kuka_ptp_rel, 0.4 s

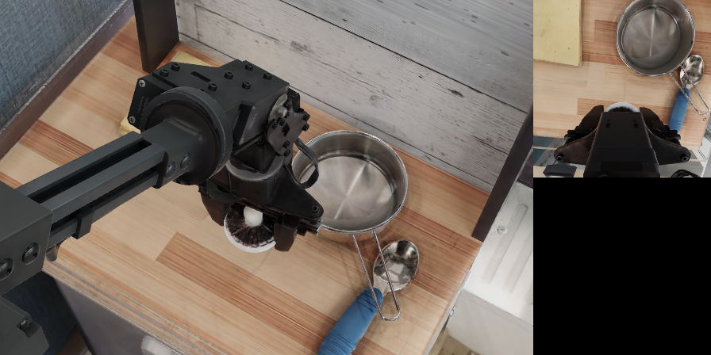R joints 0 5 28 2 55 -8, 286 0 79, 3 1 -100, 11 -99 -1, 45. Camera 36 -163 641, 44 27 -86, 52 -85 0

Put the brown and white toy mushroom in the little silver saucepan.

PTP_REL {A1 -2.79, A2 13.91, A3 -21.91, A4 -0.01, A5 8.31, A6 -2.74}
GRIP(32.7)
